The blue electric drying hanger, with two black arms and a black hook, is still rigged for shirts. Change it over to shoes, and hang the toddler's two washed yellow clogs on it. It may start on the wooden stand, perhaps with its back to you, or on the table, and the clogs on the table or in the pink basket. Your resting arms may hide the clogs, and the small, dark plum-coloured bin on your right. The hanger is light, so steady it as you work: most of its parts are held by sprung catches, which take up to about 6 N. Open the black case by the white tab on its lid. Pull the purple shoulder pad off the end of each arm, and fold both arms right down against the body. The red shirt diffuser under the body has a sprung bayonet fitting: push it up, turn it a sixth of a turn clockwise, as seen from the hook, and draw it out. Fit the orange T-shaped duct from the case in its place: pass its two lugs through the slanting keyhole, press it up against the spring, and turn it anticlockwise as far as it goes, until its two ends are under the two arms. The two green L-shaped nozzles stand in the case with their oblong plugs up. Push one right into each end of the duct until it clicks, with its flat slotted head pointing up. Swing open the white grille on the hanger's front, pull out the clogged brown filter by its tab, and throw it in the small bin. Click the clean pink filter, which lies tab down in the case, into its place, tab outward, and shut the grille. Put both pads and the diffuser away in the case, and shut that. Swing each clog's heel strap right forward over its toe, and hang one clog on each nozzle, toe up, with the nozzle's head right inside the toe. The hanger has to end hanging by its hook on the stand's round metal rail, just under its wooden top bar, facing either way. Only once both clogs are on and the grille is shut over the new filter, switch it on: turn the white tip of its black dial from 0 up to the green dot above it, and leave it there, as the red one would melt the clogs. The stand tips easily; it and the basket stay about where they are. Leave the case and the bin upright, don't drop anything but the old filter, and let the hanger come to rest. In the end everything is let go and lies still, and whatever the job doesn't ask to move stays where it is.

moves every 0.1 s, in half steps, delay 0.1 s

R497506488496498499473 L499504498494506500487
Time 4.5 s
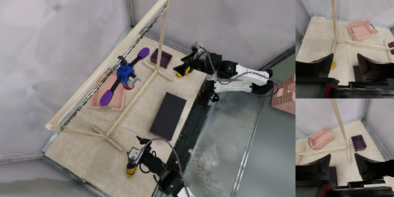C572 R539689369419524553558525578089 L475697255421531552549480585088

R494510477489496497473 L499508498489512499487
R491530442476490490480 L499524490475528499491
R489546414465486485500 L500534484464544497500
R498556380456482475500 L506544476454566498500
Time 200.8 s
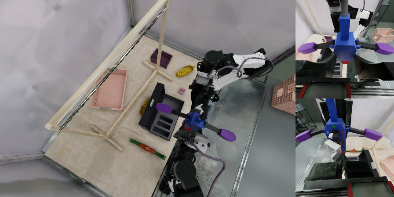C572 R545655292463505407408509538000 L541651274541511591591497460062

R558468476494506508500 L496478499509498504490
R576470481493504506500 L490478503509494504490
R586474481494500502500 L484482509507490504490
R572482482494496500500 L476484513507486504490
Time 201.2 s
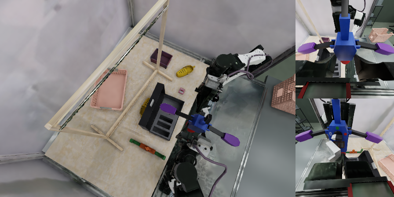C572 R552652288459503409409504542000 L544650272545509589589496455062

R543494490496502495500 L478484512508488506490
R508500498498508492500 L482484511507490504490
R496504499500508492500 L484482509507492504490
R496502499498504494500 L488482508507492504490
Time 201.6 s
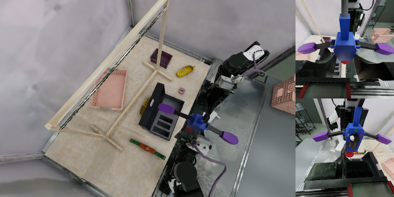C572 R560651286461502408408503539000 L542650273543510590590496457062

L488482508507494504490
R489496499 L489480505508494506490
R480494501498498499500 L489480505508494506490
R464490512496498501500 L489480505508494506490
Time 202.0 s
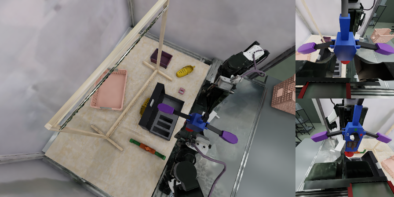C572 R560651286459502409409504541000 L542650273542510590591496458062

R459482517495496504500 L490480503510496506490
R461476517495494505500 L496478499510498506490
R479472508494492508500 L499476498510500506490
R491468506494490510528 L498478501509500504490
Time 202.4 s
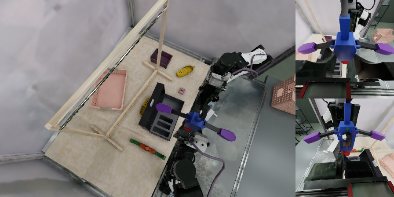C572 R551654290457505410410507543000 L541651274540511591592496461062

R496462509493492512528 L498478499509500504490
R496460516494494514524 L499476498510500506490
R494462514494494514500 L499478498509500504490
R495466512495494512500 L499478498509500504490
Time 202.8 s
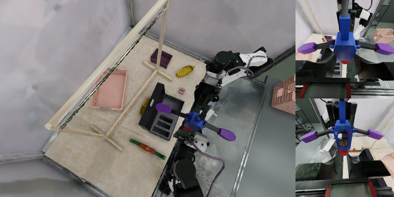C572 R550653292458504409410508542028 L540651274539511591592496461062

R494468510495494512500 L499478498509500504490
R497468505497494511500 L499478498509502504490
R499468502497494511500 L499478498509502504490
R501468498497496511500 L499478498509502504490
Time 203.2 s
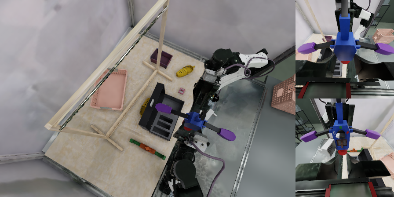C572 R549653294459503409409508541028 L540651274539511591592496461062

R500468500497498513500 L501478498509502504490
R500472500497498511500 L501478498509502504490
R500476500496500509500 L501478498509502504490
R500476500496500509500 L501478498509502504490
R500476500496500509500 L501478498509502504490
R500476500496500509500 L501480498509502504490
R500476500496500509500 L501480498509502504490
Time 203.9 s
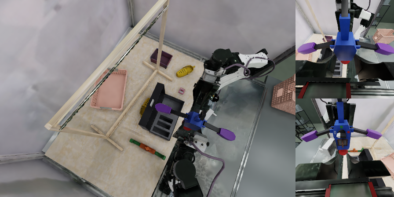C572 R549653294460503408409508540028 L540651274539511592592496461062

R500478500498500507500 L503480497507502504490
R500480500498500507500 L503482497507502504490
R502484499 L503484497505502503490
R502486501 L503484497507502502490
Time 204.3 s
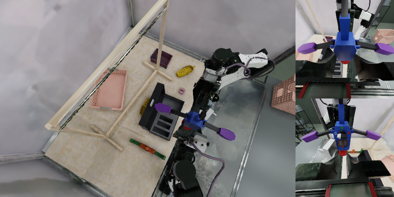C572 R549652294460502408408506540028 L540650275539510592592497462062

R502488501 L503484497505502503490
R502488501 L505484495507502504490
R502490501 L503484497505502503490
R502490501 L505484495505502503490
R502490501 L503484497505502503490
R502490501 L505484495505502503490
R502490501 L505486495505502503490
R502490501 L505486495505502503490
R502492501 L505486496505502503490
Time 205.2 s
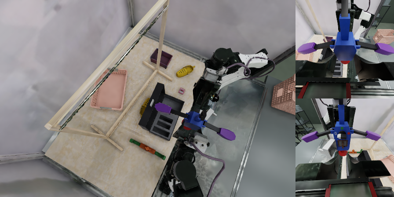C572 R549651294460501408408505540028 L540650274539510592592497462062

R502494499 L503486497505502503490
L503486497505502503490
L503486497505502503490
L503486497505502503490
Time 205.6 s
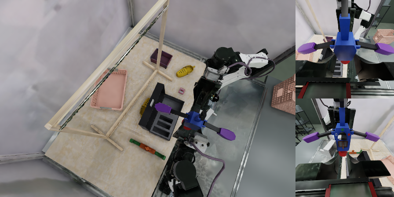C572 R549650294460500408408504540028 L540650274539510592592497462062

L505486495505502503490
L505486495505502503490
L503490497
L504494499
L504496499
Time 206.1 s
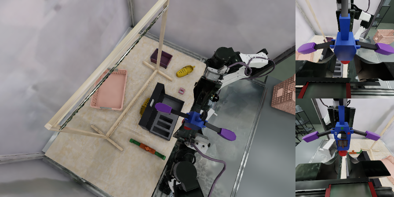C572 R549650294460500408408504540028 L540649274539509592592498461062

L504494499
R496500495 L503494497
R491498490 L502496499
R485494475502502501500 L503494497
R478492465 L504496499
R475496469 L504496499
R471500477502508501500 L504496499
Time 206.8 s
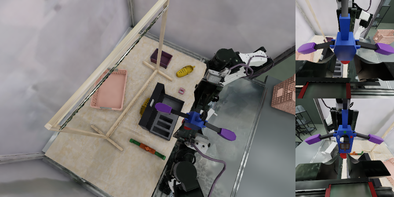C572 R549648289463501407407504537028 L540649274539509592592498461062

R470502481503508503500 L502496499
R476496480502506506500 L502496499
R478496479502506506500 L502496499
R480496487502506506500 L504496499
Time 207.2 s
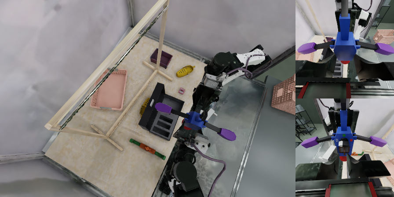C572 R547648286462502407408505538028 L540649274539509592592498461062

R480496489502506506500 L504496499
R480494489502506506500 L504496499
R483496490502504506500 L502496499
R486498494502504506500 L502496499
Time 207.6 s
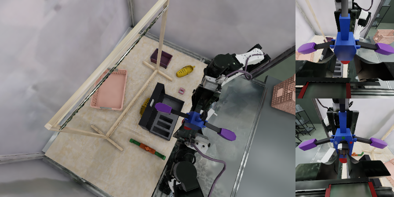C572 R546648284462502408408505539028 L540649274539509592592498461062

R487500497502504506500 L502496499
R489498499502504506500 L504496499
R491502498 L504496499
R494508500502502501500 L502496499
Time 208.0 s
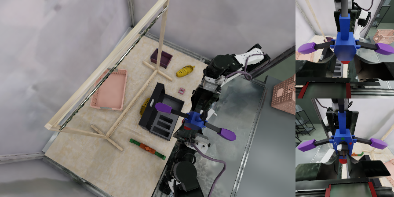C572 R546648284461502408408505539028 L540649274539509592592498461062

R494508500 L502496499
R494506500 L502496499
R494506500 L504496499
R494506500 L502496499
R494506500 L502496499
R494506500 L502496499
R494506500 L504496499
R494506500 L504496499
R496506499 L504496499
R496506499 L502496499
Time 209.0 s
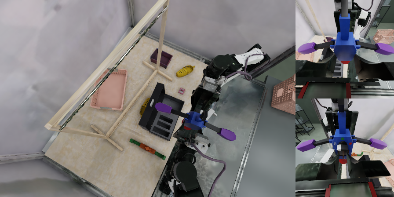C572 R545648284461502408408504540028 L540649274539509592592498461062

R498504499 L502496499
R499504498 L500496500
R499504498 L502496499
R501504498 L502496499
R501504498 L504496499
R501504498 L502496499
L502496499
L502496499
L502496499
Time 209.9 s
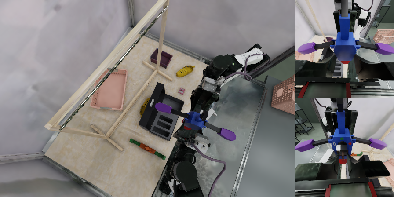C572 R545648284460503408408503540028 L540649274539509592592498461062

L502496499
R499498498502500501500 L502496499
R501492498503502503500 L504496499
R501492498 L502496499
R502490499 L502496499
R501490504 L500496500
R501492504 L502496499
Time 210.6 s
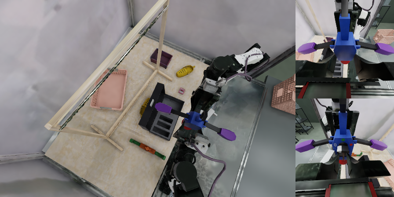C572 R545648283460503409409502540028 L540649274539509592592498461062

R503494503 L502496499
R503496503 L504496499
R505496503 L502496499
R505496503 L502496499
R505496503 L502496499
R505496503 L502496499
R505496503 L502496499
R505496503 L502496499
R505494503 L504496499
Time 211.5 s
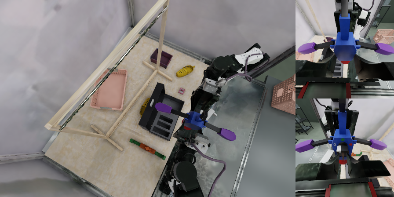C572 R545649283459504409409502541028 L540649274539509592592498461062

R503492503 L504496499
R502492501 L502496499
R502494501 L502496499
L502496499
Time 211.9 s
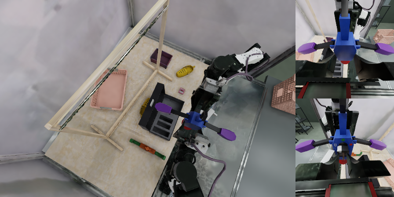C572 R545648283459504409409502541028 L540649274539509592592499461062

L504496499
L502496499
R500498500500498500473 L502496499
R500498500500498500473 L500496500
R500498500500498500482 L502496499
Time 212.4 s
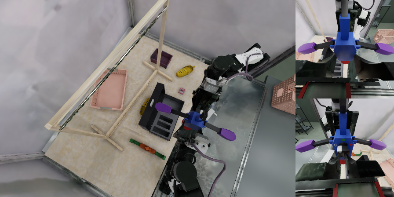C572 R545648283459504409409502542006 L540649274539509592592499461062

R502500499499498498496
R502500499499498498495 L502496499
R502500499500498500495
hold
L501496498
L501496498
L501496498
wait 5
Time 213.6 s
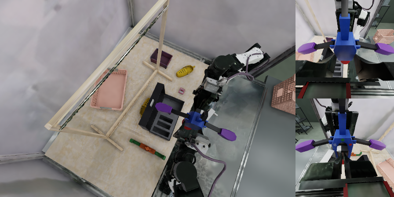C572 R545648283459504409409502541006 L540649274539509592592499461062

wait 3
R503504503499498498495
R506506509
R512508522
R518510535
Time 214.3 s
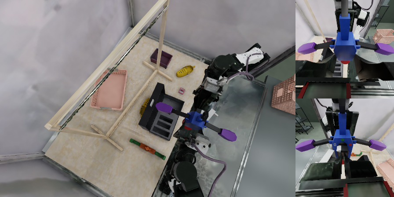C572 R545647284460503408408502540006 L540649274540509591592499460062

R523510546
R525512547
R521516538503498495495 L498506501
R510524522504498493495 L499506502
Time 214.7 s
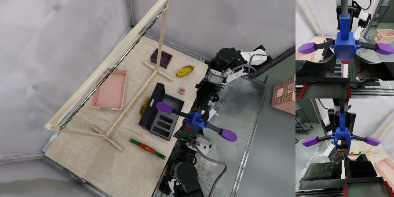C572 R549645290459501409409500541006 L540648274540508591592500460062

R507528517504498491495 L499506502
R505524517504500491495 L499506502
R505520519502500493495 L497506503
R505518519503502495495 L497506503
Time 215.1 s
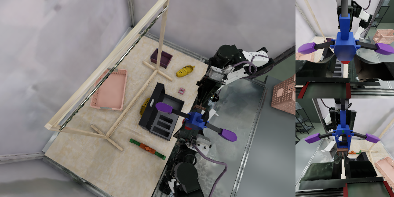C572 R550646294460503408408502540006 L540648274539508592592500461062

R507516517 L499506502
R506516515 L499506502
R501516512 L499506502
R498516507 L499506502
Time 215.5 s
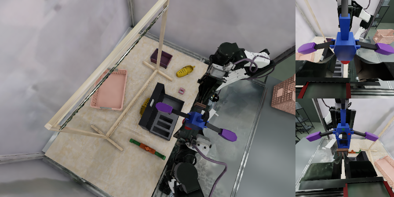C572 R552646296461502408408501539006 L540648274539508592592500461062

R497516503 L501506502
R495516504 L499506502
R492512502 L497506503
R490508503 L499506502
R490508503 L501506502
R490506503 L501506502
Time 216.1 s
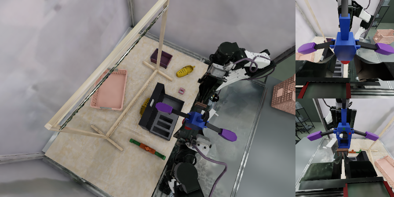C572 R552646296461503408408501539006 L540648274539508592592500461062

R492506502 L497506503
R493504504 L499506502
R493504504 L499506502
R492504502 L501506502
R493504504 L499506502
R493504504 L499506502
R493504504 L499506502
R493502504 L499506502
R493504504 L499506502
R492502502 L499506502
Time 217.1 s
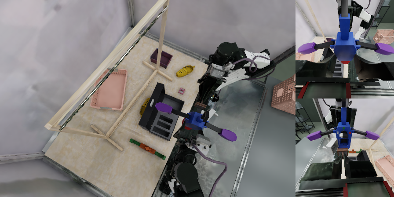C572 R552647296461503408408502539006 L540648274539508592592500461062

R492502502 L499506502
R487518512503506495495 L499506502
R481532522506510490495 L501506502
R478556548509516481495 L501506502
R481578565512520470495 L501506502
R489600590511530458495 L501506502
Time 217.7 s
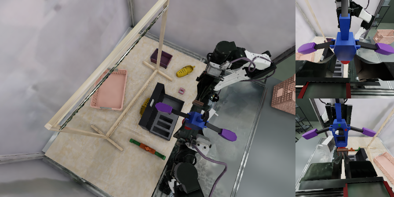C572 R549650302454508412412505546006 L540648274539508592592500461062

R501614603507534448495 L501506502
R514618612496544441495 L501506502
R527618615485550436495 L499506502
R527616615476558434495 L499506502
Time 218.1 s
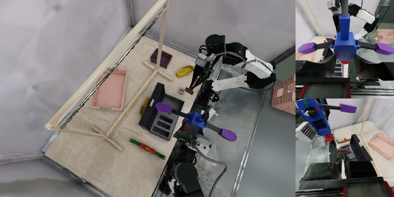C572 R546663322434522428431521570006 L540648274539508592592500461062

R524614612470562434495 L501506502
R515604614471564433495 L501506502
R503598619471564431495 L501506502
R492598637481566429495 L501506502
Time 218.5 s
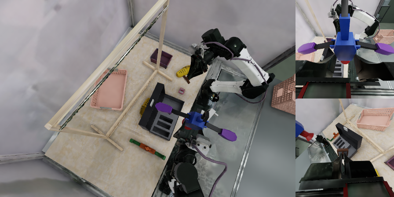C572 R547674340420534450465541584006 L540648274539508592592500461062

R487600651490566424495 L501506502
R482598660497566422495 L501506502
R479590665504568424495 L501506502
R472590671511570427495 L501506502
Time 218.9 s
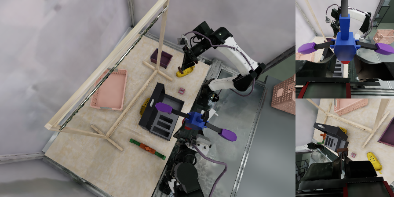C572 R542690365427563472513552584006 L540648274539508592592500461062

R467592675515572427495 L501506502
R456590674523572432495 L501506502
R450590673528572436495 L501506502
R439590666536572442495 L501506502
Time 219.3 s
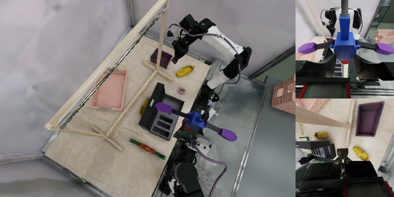C572 R536702386445583493549539578006 L540648274539508592592500461062

R435588665541574445495 L501506502
R447598633540566456495 L501506502
R460608604536556465495 L501506502
R488598563527540478495 L501506502
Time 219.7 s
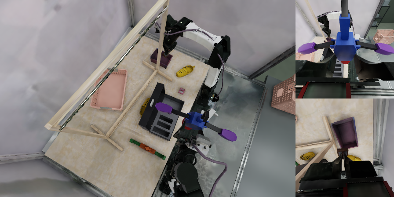C572 R524720408472594519577510564006 L540648274539508592592500461062

R501580541519528487495 L501506502
R507554525514518492495 L501506502
R503530518511512495495 L499506502
R503520512509510495495 L501506502
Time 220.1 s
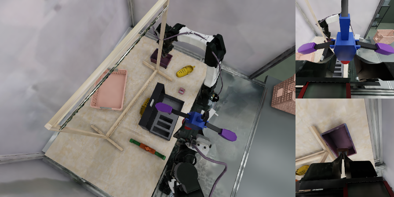C572 R523728412478594527582503557006 L540648274539508592592500461062

R504516507507508494495 L501506502
R507514504505506495495 L501506502
R507510502503506495495 L501506502
R509510502503506495495 L501506502
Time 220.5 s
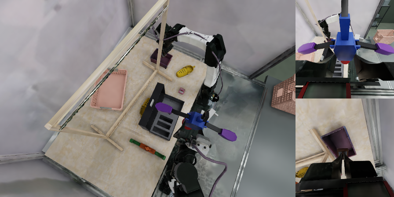C572 R523728413477593528582503556006 L540648274539508592592500461062

R509510502503506495495 L501506502
R509510502503506495495 L501506502
R509510502503506495495 L501506502
R509510502503506495495 L501506502
R507510502503504495495 L501506502
R506510500 L501506502
R504506499 L501506502
R502506499 L501506502
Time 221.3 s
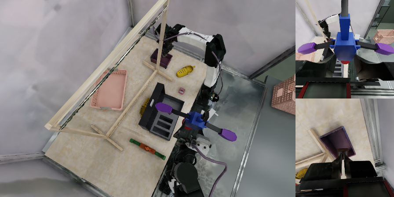C572 R524729413479593529583501555006 L540648274539508592592500461062

R501504498 L499506502
R501504498 L501506502
R501504498 L499506502
R501504498 L501506502
R501504498 L499506502
R501504498 L501506502
L501506502
L501506502
L501506502
L499506502
R499502498500500500529 L501506502
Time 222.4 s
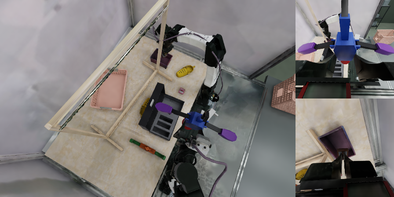C572 R524729413480593530584501555006 L540648274539508592592500461062

R499500498500500500529 L499506502
R500500500500500500526 L499506502
L501506502
L501506502
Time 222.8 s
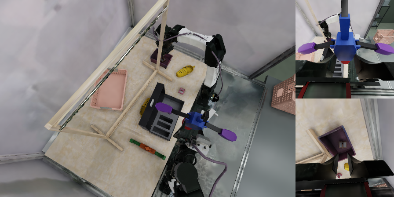C572 R524729413480593530583501555033 L540648274539508592592500461062

L501506502
L499506502
R500470500 L501506502
R500442500502502499500 L501506502
R518434483492496502500 L501506502
R538438465483492507500 L501506502
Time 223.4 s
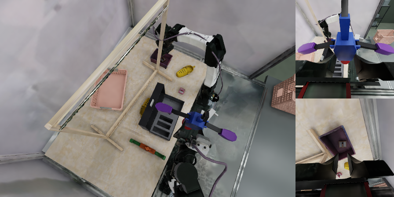C572 R524726413479593530584501555033 L540648274539508592592500461062

R563470433472486512500 L501506502
R575484409470482521500 L501506502
R573494389475482523500 L501506502
R557496381483482528500 L499506502
